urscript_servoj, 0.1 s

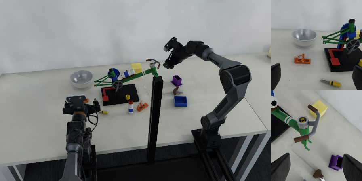R joints 14 74 -59 13 37 -38, 344 -177 265, 63 28 -72, 61 -75 24, 71. L joints -7 0 0 -2 20 -1, 176 274 191, 96 -10 -28, -9 -99 5, 99. Camera -688 184 1000, 74 -13 -66, -16 -99 2
servoj([0.2521, 1.2976, -1.0378, 0.2262, 0.6475, -0.6550]) # right
rq_move(72) # right
servoj([-0.1181, 0.0054, -0.0043, -0.0428, 0.3504, -0.0209]) # left
rq_move(0) # left

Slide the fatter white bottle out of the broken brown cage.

servoj([0.3380, 1.4395, -1.1970, 0.1612, 0.7346, -0.7523]) # right
rq_move(91) # right
